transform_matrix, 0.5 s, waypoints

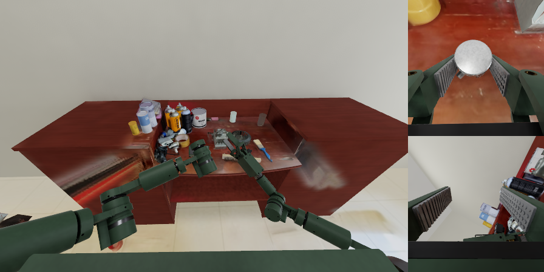R 638 -111 197, 69 57 44, 51 6 -86, 75. L 692 23 18, 62 0 -79, 0 -100 0, 49. Base. Camera 104 2 616, 79 0 -61, -1 -100 -1
right matrix: 0.520 0.506 0.688 0.638 -0.817 0.058 0.574 -0.111 0.251 -0.860 0.443 0.197; gripper: 0.075
left matrix: 0.785 0.002 0.619 0.692 0.003 -1.000 0.000 0.023 0.619 0.002 -0.785 0.018; gripper: 0.049
base: 0.000 0.000 0.000

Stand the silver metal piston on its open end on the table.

right matrix: 0.519 0.507 0.688 0.638 -0.817 0.058 0.574 -0.111 0.251 -0.860 0.444 0.197; gripper: 0.076
left matrix: 0.785 0.002 0.619 0.691 0.003 -1.000 0.000 0.023 0.619 0.002 -0.785 0.018; gripper: 0.069
